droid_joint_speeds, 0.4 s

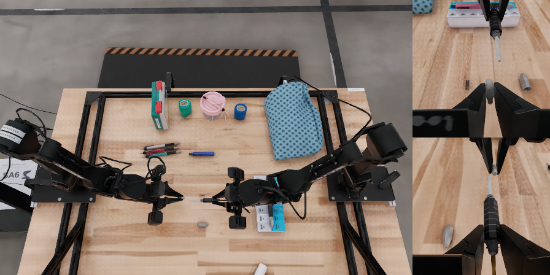R joints 17 100 47 17 16 6, -78 -15 108, 5 82 -56, 100 0 8, 13. L joints -18 86 21 35 -14 -9, -67 102 94, -1 -88 -48, -100 1 1, 5. Camera -305 5 1044, 43 1 -90, 0 -100 -1

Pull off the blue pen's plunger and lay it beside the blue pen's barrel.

[0.00, 0.00, 0.00, 0.00, 0.00, 0.00, 1.00, 0.89, 0.84, 0.39, 0.37, 0.72, 0.42, 1.00]
